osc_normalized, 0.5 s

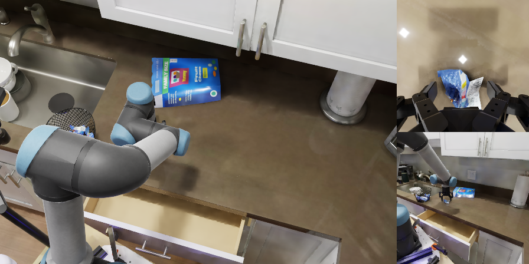R 466 252 23, 0 1 -100, 70 -72 -1, 76. Camera -84 -296 1371, 43 27 -86, 53 -85 0

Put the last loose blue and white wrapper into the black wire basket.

[0.002, 0.000, -0.001, 0.000, 0.000, 0.000, 0.11]
